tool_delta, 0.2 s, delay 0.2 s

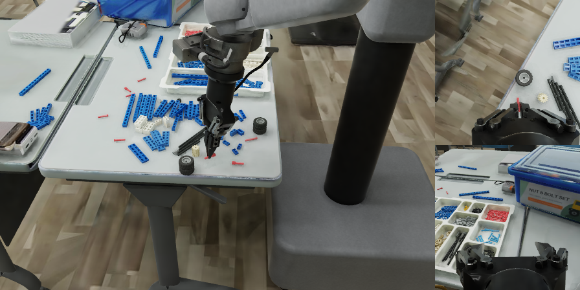R 121 446 1263, -79 60 -14, -17 1 99, 88. L -16 534 611, -15 99 -8, -47 1 89, 3. Camera 568, 0 64 77, 100 0 0

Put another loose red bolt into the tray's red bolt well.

L501512478499500500497
